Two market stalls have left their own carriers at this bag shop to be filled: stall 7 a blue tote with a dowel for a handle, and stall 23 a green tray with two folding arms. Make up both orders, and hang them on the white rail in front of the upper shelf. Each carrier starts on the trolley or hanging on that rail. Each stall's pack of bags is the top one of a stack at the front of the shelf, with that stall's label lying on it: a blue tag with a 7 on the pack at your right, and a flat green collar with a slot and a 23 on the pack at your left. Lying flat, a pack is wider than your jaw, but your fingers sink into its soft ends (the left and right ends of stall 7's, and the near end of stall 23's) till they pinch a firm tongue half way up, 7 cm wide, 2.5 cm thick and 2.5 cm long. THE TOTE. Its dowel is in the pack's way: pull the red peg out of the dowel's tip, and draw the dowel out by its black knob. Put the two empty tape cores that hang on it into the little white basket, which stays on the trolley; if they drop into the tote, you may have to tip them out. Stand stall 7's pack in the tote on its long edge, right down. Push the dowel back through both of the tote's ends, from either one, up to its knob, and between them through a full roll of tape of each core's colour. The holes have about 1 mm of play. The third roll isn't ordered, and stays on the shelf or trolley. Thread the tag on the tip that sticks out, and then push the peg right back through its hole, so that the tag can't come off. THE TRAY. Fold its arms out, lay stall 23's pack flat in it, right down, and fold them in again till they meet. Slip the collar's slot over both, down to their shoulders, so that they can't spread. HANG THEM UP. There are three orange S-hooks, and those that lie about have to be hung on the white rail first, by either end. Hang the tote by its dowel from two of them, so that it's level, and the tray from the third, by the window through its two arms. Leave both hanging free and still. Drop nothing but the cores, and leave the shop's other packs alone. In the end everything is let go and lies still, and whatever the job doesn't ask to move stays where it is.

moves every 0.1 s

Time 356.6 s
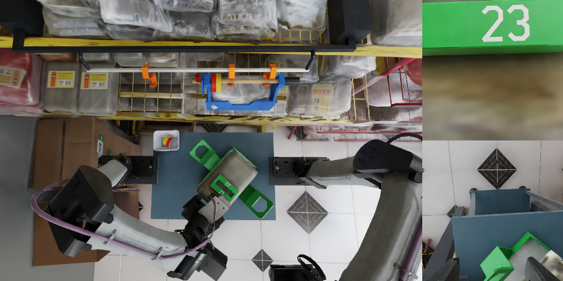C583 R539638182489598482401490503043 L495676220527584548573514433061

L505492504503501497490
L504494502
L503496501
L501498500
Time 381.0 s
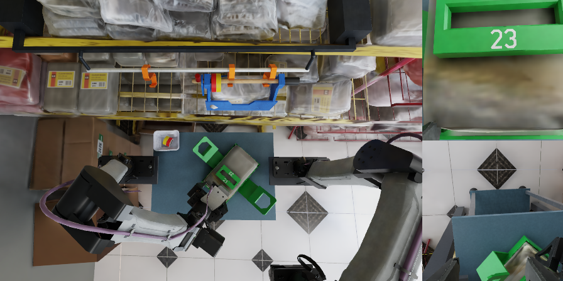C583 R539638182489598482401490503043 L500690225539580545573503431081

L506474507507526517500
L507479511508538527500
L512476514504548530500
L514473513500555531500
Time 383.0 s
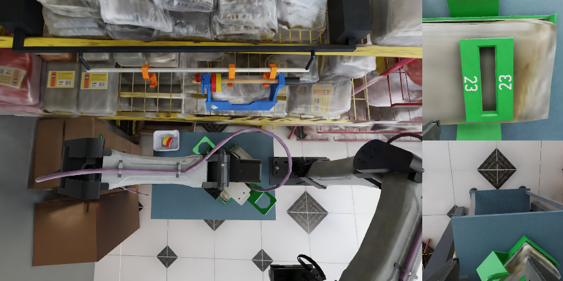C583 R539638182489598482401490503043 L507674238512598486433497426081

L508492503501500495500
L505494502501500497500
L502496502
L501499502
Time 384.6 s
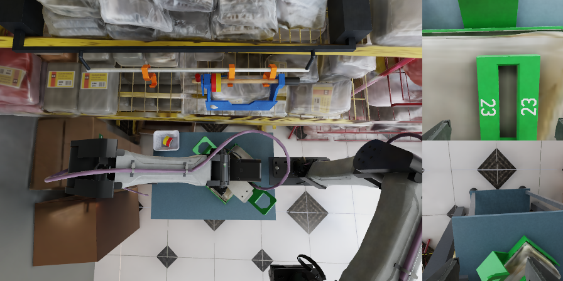C583 R539638182489598482401490503043 L511681239518597487433502426067

L499526496
L497523496499499503500
L495519497499499504500
L494516497499499504500
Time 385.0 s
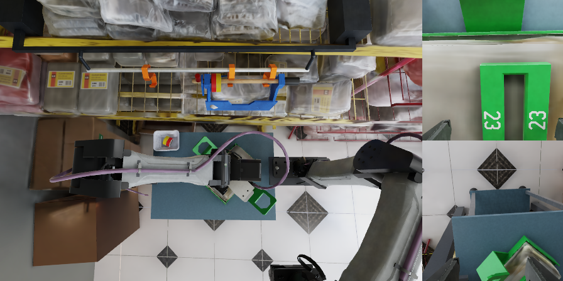C583 R539638182489598482401490503043 L512683239519597487433503426067

L493515497499499504500
L492515497499499504500
L492515497499499504500
L493513497499499504500
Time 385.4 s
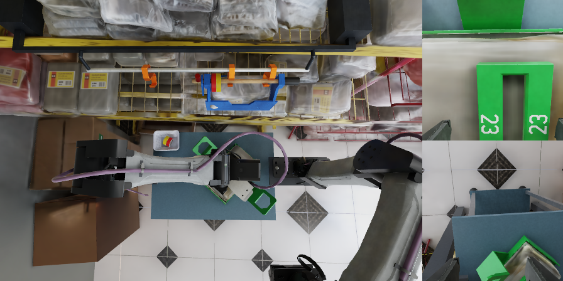C583 R539638182489598482401490503043 L512686239518598487434502425067

L495507497
L498502497
L499500497
L500499498
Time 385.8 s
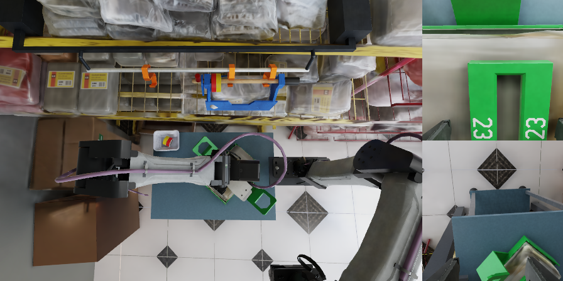C583 R539638182489598482401490503043 L511687239516598487434501424067

hold
hold
hold
L500499500500501500460
L500499500500501500460
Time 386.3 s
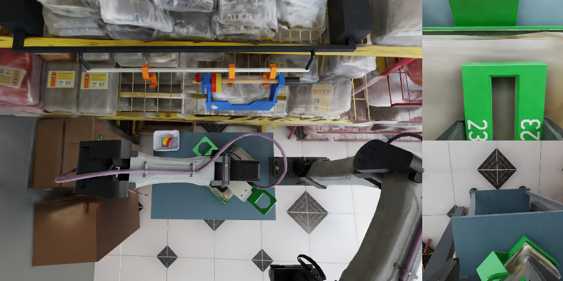C583 R539638182489598482401490503043 L511687239516598486434500425046

L500499500500501500460
L500499500500501500460
L500499500500500500460
L500499500500500500460
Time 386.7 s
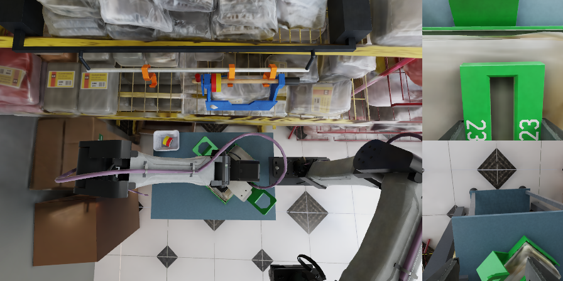C583 R539638182489598482401490503043 L511687239516598486434500425045

hold
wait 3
R500500500500500500460 L499489500500500501490
R500500500500500500460 L496478500
R500500500500500500477 L498463499501498501490
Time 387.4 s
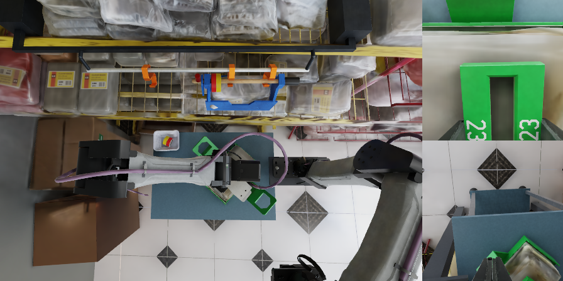C583 R539638182489598482401490503000 L510685239513598486434498425045

L500450498501496499490
L498453496501487500490
L493463495501479502490
L484477491501463507490
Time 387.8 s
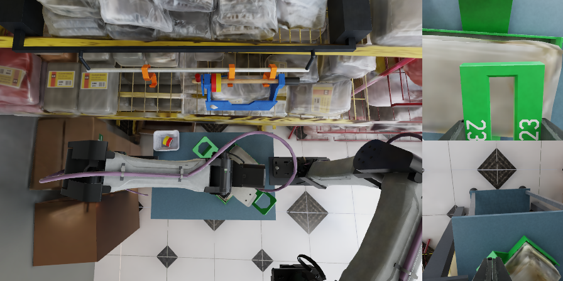C583 R539638182489598482401490503000 L510673236515598487443498418045

L479483487501450510490
L477480482503441508490
L477476479505436505490
L476474479507434501490
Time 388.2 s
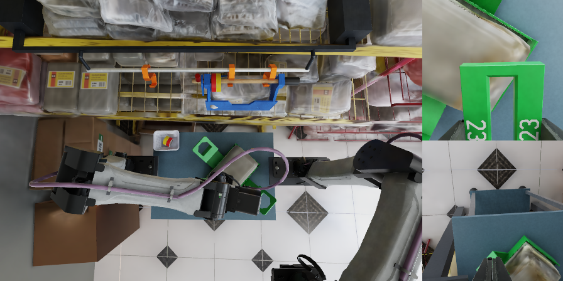C583 R539638182489598482401490503000 L502669226509599495487496401045

L476474480508432499490
L476475482507433496490
L476475483507433494490
L478476486507443491490
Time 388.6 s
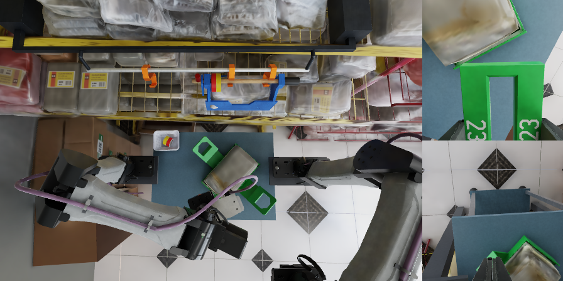C583 R539638182489598482401490503000 L494664215509599505543501410045

L480477489507453490490
L486480495507465491490
L491483500506473492490
R503506509499508499500 L497487506505481493490
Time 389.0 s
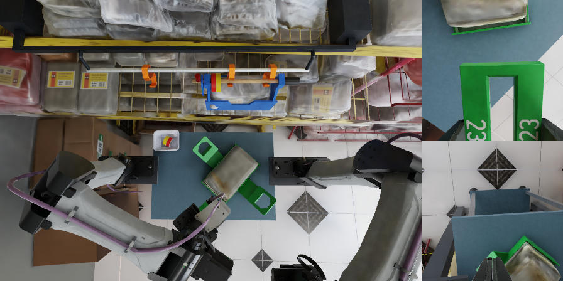C583 R539638183489598482401490504000 L489660210511599511568501427045

R506511519497516497500 L500490509505487494490
R514523539494529496500 L501491510504492495490
R517527552491540496500 L502491509504495496490
R518531558488543498500 L501491508503497496490
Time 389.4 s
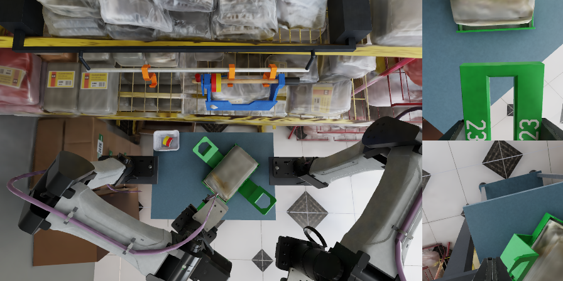C583 R545647197489598482405494529000 L489660210512598513573501432045

R516532554486542501500 L501491508503498496490
R511534540487535502500 L502492507503498497490
R505535528489530502500 L501495505502499498490
R499538512492521501500 L501498503
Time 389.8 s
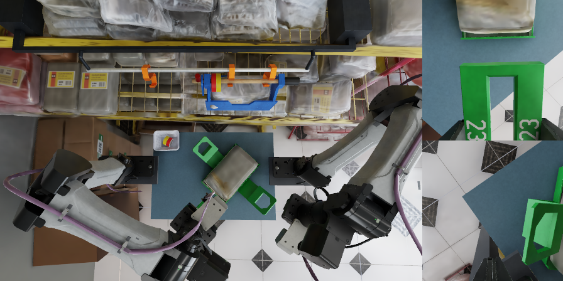C583 R551658212481595476419499559000 L489658212514598516574500433045

R496543504494514501500
R492536500496507502500
R488525499496503503500
R480510503496499504500
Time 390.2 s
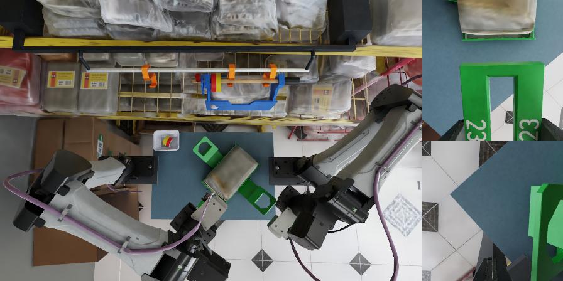C583 R550671215480596478425500566000 L489658212515598516574500433045

R476505508497494504500
R472501514498492504500
R471501517499490503500
R468500522499490502500
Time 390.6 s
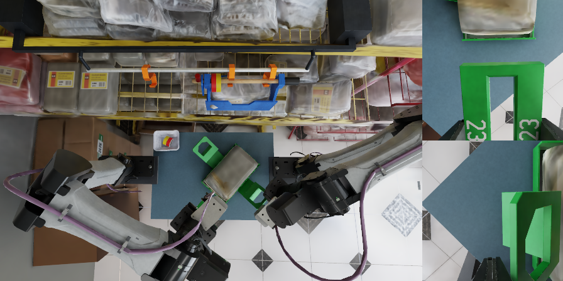C583 R541671222478595478428499569000 L489658212515598516574500433045

R465499523499490502500
R459494525497492503500
R453490526496494505500
R456490523496494505500
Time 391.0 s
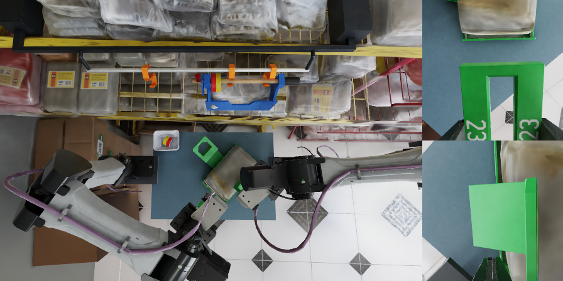C583 R530673234481596480430502571000 L489658212515598516574500433045

R462491519496493505500
R470492513497492506500
R475492510497493505500
R482494505498494504500
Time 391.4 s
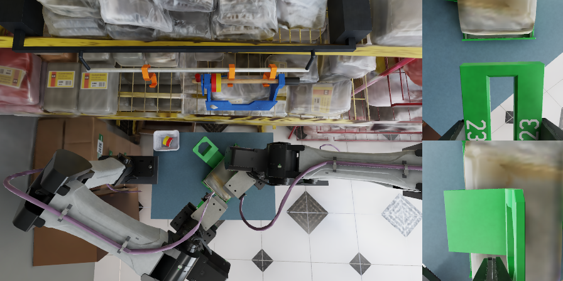C583 R522672240481596478428501569000 L489658212515598516574500433045

R488495502498496503500
R492495499498497503500
R494495498497498503500
R494495497497498502500
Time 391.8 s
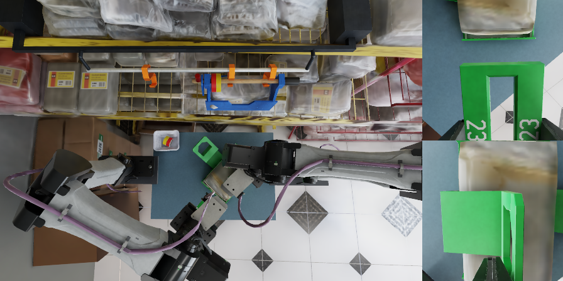C583 R520672241480595478426501567000 L489658212515598516574500433045

R495495497497499502500
R495496497498499502500
R496497498
R497498499
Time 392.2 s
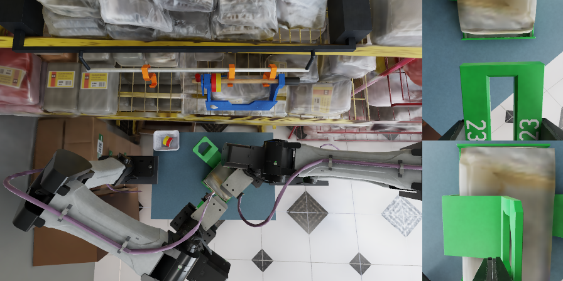C583 R519671240479595476426501567000 L489658212514598516574500433045

R498498500
hold
hold
hold
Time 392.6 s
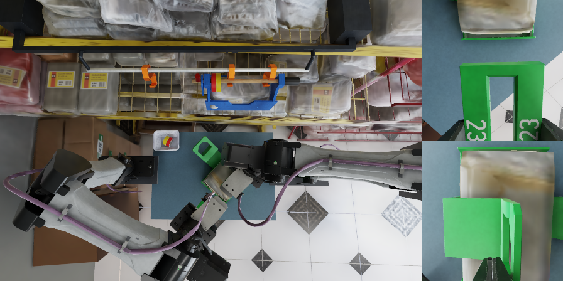C583 R519671240479595475425501567000 L489658212514598516574500433046

hold
R500499501
hold
R504490499500500499500
R508481497500500498500
R509468496
R510461494500500499500
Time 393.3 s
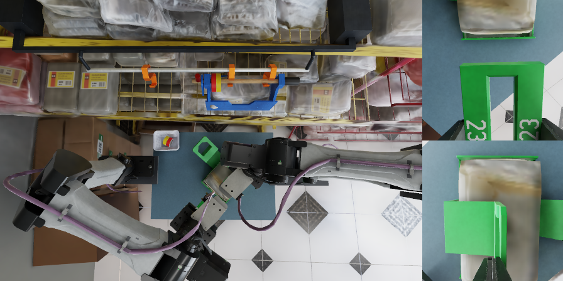C583 R517663240476594476425498567000 L489658212515598516574500433046

R510468496
R511479498500500496500
R505492505500500495500
R496498512500500495500
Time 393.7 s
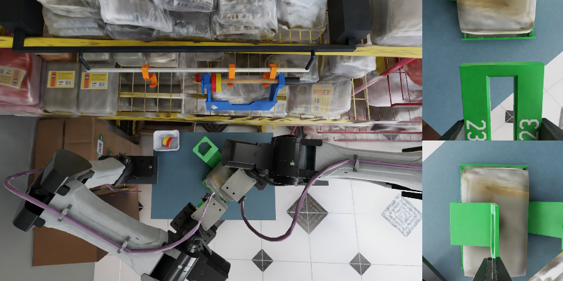C583 R516655241475594476426497567000 L489658212515598516574500433046

R477501527500499495500
R462502538499499496500
R450502547499498497500
R445503549499496498500
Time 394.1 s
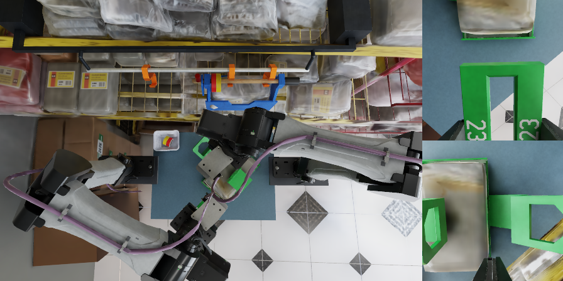C583 R502655256477595478428499569000 L489658212515598516574500433046

R447502545499495500500
R453502540498496499500
R469507527497496498500
R479511517497497498500
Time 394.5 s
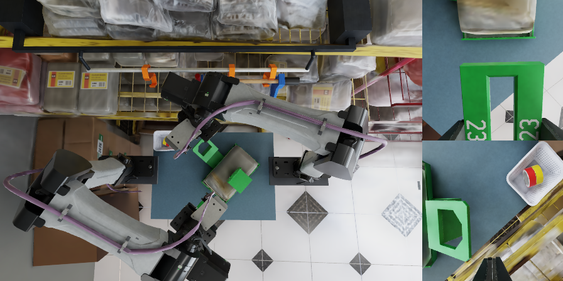C583 R483655272475594479427496568000 L489658212514598516574500433046

R494525505497497496500
R499535499497498497500
R504541495497498497500
R509545492497499497500
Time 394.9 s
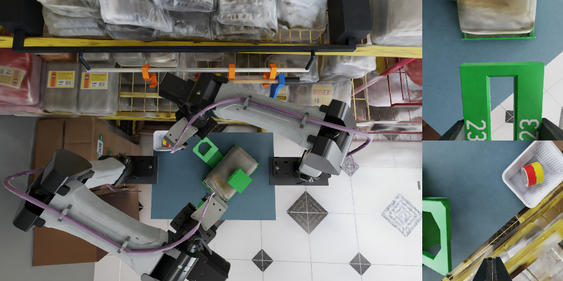C583 R482664274476595478426497567000 L489658212514598516574500433046

R514536487497500497500
R517526482
R527512472
R536500464
